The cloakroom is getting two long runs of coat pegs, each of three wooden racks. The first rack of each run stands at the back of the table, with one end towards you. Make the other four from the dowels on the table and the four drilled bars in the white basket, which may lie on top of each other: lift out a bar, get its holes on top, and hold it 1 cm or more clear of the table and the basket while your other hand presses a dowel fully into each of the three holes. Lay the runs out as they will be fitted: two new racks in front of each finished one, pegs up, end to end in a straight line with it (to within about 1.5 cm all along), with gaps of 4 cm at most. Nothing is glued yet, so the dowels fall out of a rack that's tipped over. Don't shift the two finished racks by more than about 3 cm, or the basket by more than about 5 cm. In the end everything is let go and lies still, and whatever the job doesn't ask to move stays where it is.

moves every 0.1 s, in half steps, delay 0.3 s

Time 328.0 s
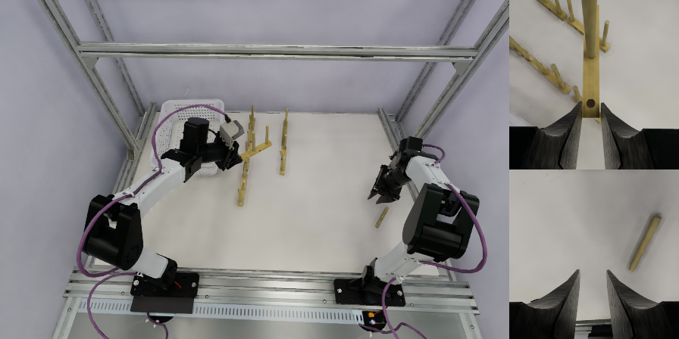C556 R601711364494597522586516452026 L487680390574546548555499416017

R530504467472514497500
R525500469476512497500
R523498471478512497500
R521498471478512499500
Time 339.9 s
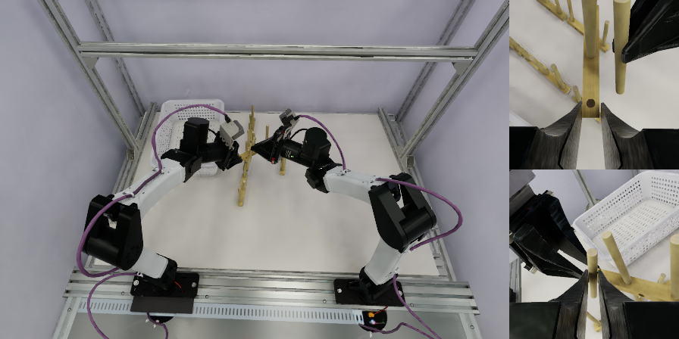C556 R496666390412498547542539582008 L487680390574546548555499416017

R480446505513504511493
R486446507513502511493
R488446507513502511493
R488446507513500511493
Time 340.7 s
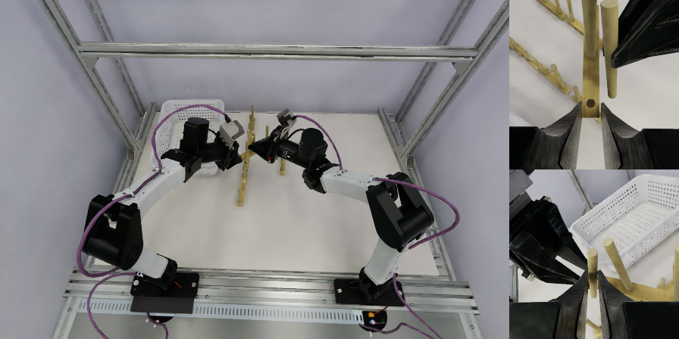C556 R495665391413497550545538581008 L487680390574546548555499416017

R498494498
hold
hold
hold
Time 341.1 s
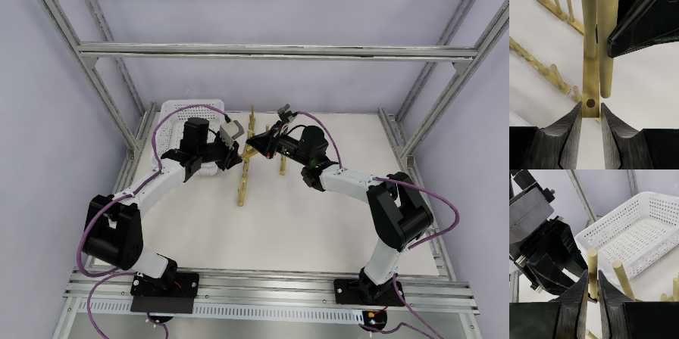C556 R494659391413491549543536583008 L487680390574546548555499416017

hold
R494504500498506500493
R490506504496512500493
R486508507494518500493
R488512511492522500493
R495518514492522496493
R494526510490518494493
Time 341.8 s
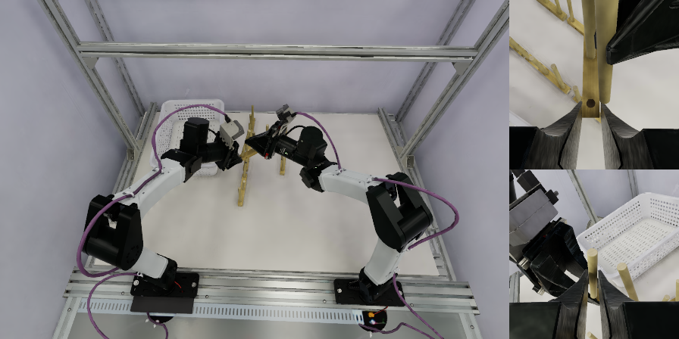C556 R491659390414490551544536582008 L487680390574546548555499416017

R498532508490516492493
R500534508490514490493
R502530508492512490493
R504532508492512490493
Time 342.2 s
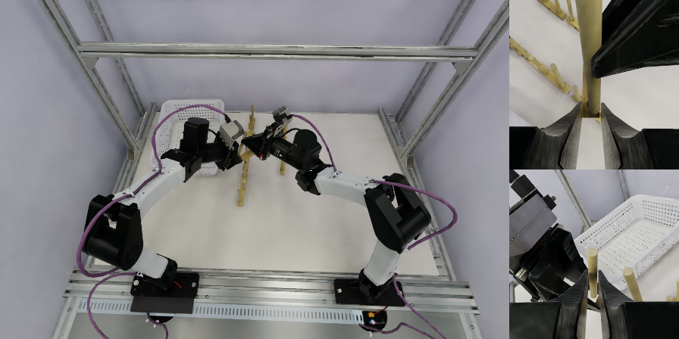C556 R490659391418491557550538578008 L487680390574547548555499416017

R504532508492512490493
R504532508493512488493
R504532508493512488493
R506528508496510490493
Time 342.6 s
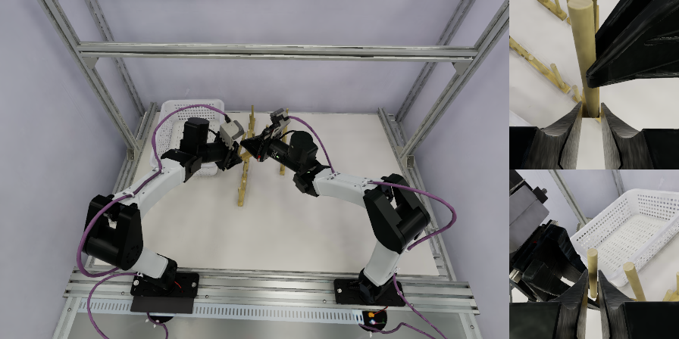C556 R489662391421495560554540574008 L487680390574547548555499416017

R506522506498508490493
R506520506498506492493
R506518506500504492493
R506516504500504492493
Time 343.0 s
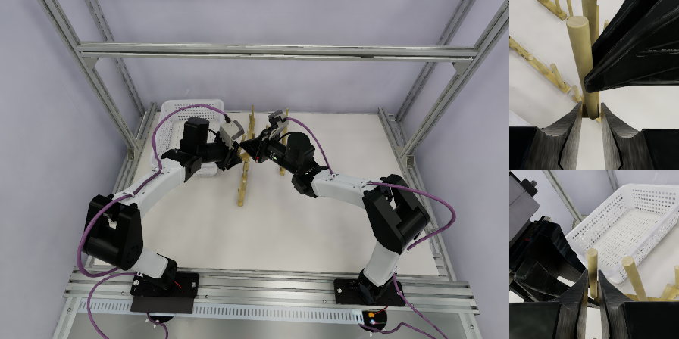C556 R489664392422497563557540572008 L487680390574547548555499416017

R506516504500502494493
R506514504500502494493
R504512502
R504510502
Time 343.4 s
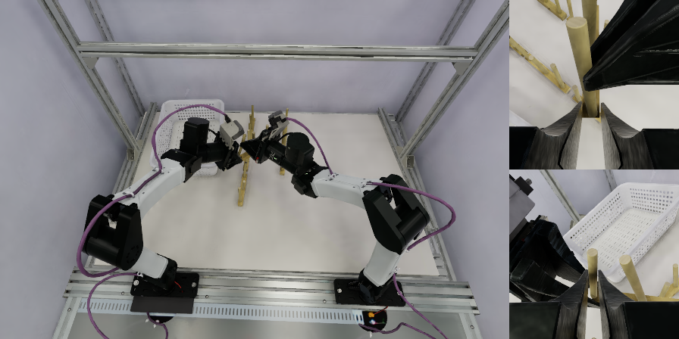C556 R489664392423498564558540571008 L487680390574547548555499416017

R504508502
R504508502
R502508500
R502508500
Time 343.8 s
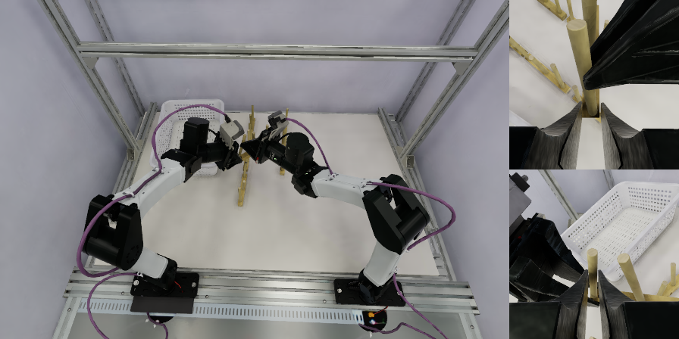C556 R489665392423499564559539571008 L487680390574547548555499416017

R502508500
R502508500
R502508500
R502508500
R502508500
